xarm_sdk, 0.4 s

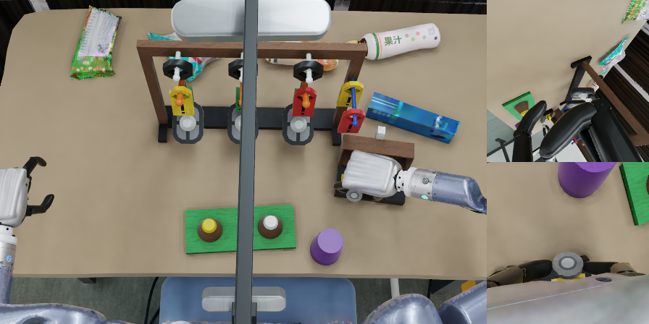R 348 -229 77, -14 13 -98, 29 95 8, 32, tips -11 92 131, -25 113 151, -27 73 96, -43 81 86, -57 79 69. L 330 389 176, 50 -63 -59, 83 16 54, 56, tips 24 79 133, 44 124 147, 37 72 86, 53 78 76, 67 77 62. Camera -72 0 1278, 38 0 -93, 1 -100 0
right.set_servo_cartesian([348.3, -228.7, 76.8, 175.2, -9.5, 163.8])
right.set_gripper_position(269)
right.move_thumb(-11.2, 91.7, 130.8)
right.move_index(-24.5, 113.3, 150.5)
right.move_middle(-26.9, 72.7, 96.3)
right.move_ring(-43.3, 80.7, 86.1)
right.move_little(-56.7, 78.9, 69.4)
left.set_servo_cartesian([329.9, 388.8, 175.6, 137.9, 37.0, 72.1])
left.set_gripper_position(480)
left.move_thumb(24.0, 78.7, 132.9)
left.move_index(44.1, 123.9, 147.1)
left.move_middle(37.3, 72.0, 85.6)
left.move_ring(53.1, 78.4, 76.5)
left.move_little(66.7, 76.7, 62.2)

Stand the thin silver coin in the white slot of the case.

right.set_servo_cartesian([365.9, -274.0, 69.9, 177.8, 6.2, 168.0])
right.set_gripper_position(140)
right.move_index(-24.5, 113.2, 150.5)
right.move_middle(-26.9, 72.7, 96.2)
left.set_servo_cartesian([329.9, 388.7, 175.5, 137.9, 37.0, 72.2])
left.set_gripper_position(492)
left.move_thumb(23.9, 79.1, 132.5)
left.move_index(44.1, 123.6, 147.1)
